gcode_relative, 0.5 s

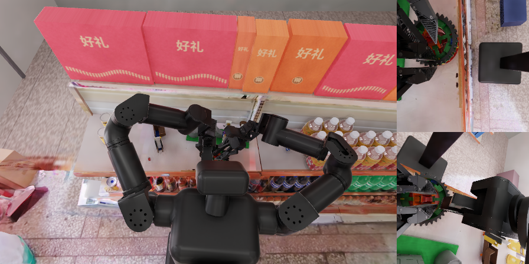R 338 -16 57, -26 62 -74, 92 38 -1, 22. L 336 38 52, 1 1 -100, -2 100 1, 14. Camera -167 46 1088, 53 3 -85, 8 -100 1

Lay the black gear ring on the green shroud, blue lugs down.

T1 G91 G1 X0.3 Y0.5 Z0.0 A0.1 B-0.1 C0.0 S11.1
T2 G91 G1 X3.7 Y0.2 Z-0.1 A0.3 B-0.2 C-4.3 S0.0
